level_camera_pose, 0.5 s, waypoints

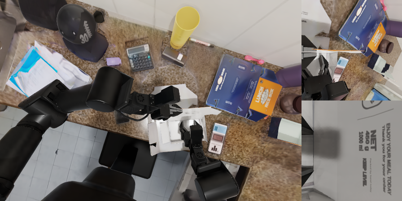R 202 687 -113, 5 81 58, 99 -13 9, 56. L 114 537 -36, 81 57 -15, 6 -34 -94, 2. Camera 724, 0 100 1, 100 0 0
R550672222505581558599487509056 L528634241581557485506466406002

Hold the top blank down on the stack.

R550672222505581558599487510055 L529633234580558487506470405000
